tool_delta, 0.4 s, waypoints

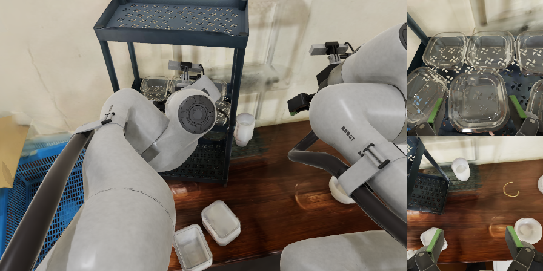R 272 513 529, -11 87 48, 99 3 17, 90. L -76 572 605, -20 64 74, 98 17 11, 91. Camera 925, 0 76 65, 100 0 0

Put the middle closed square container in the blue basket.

L493501509487501485500
